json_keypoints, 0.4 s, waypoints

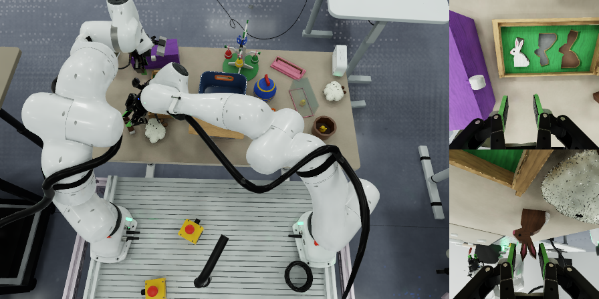R 383 369 75, -24 67 -70, -89 -44 -12, 40. L 611 322 116, 2 -2 -100, -100 -4 -2, 44. Camera -184 -23 1149, 39 0 -92, 3 -100 2
{"right": {"points": [411.9, 288.9, 159.0, 410.2, 382.6, 78.2, 356.6, 356.1, 71.1]}, "left": {"points": [609.2, 324.9, 235.8, 579.5, 321.1, 115.2, 643.5, 323.7, 116.4]}}

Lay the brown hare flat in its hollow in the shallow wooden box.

{"right": {"points": [410.8, 288.2, 159.7, 391.5, 373.2, 76.6, 373.5, 364.3, 74.2]}, "left": {"points": [572.1, 355.1, 266.7, 533.9, 303.1, 157.4, 616.5, 300.9, 160.9]}}
